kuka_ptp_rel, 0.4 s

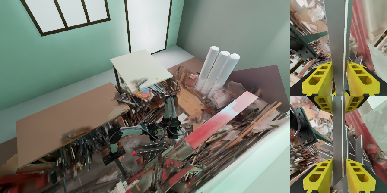R joints 77 99 74 -36 6 10, 113 95 132, 21 44 -87, 90 -43 1, 27. L joints -30 73 57 -73 0 -94, 169 213 129, 0 0 -100, 90 -43 -1, 27. Camera 496 -287 1349, -54 36 -76, 55 83 0

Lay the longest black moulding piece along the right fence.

R: PTP_REL {A1 0.13, A2 -0.13, A3 -0.15, A4 0.01, A5 0.06, A6 0.11}
R: GRIP(0.0)
L: PTP_REL {A1 0.12, A2 -0.19, A3 0.46, A4 -0.56, A5 0.00, A6 -0.42}
L: GRIP(59.9)
